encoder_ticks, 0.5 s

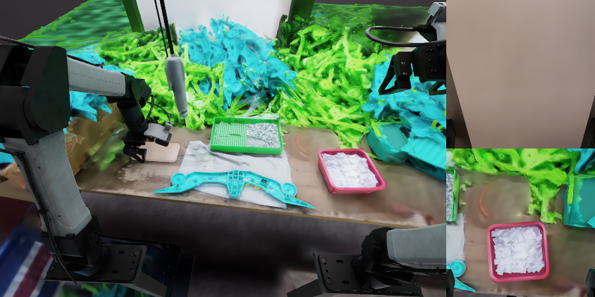R joints -14 78 98 -83 -6 -12, 280 -359 308, 46 0 -89, 0 -100 0, 98. L joints -4 114 75 -51 -1 89, 351 289 14, -1 1 -100, -100 4 2, 98. Camera -96 2 553, 64 3 -76, 4 -100 -1
1892,2935,3159,1103,1979,1914,98,2005,3349,2897,1466,2040,3058,98

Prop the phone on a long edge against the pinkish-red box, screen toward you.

1919,2915,3131,1114,1972,1962,57,2006,3350,2897,1469,2046,3060,65
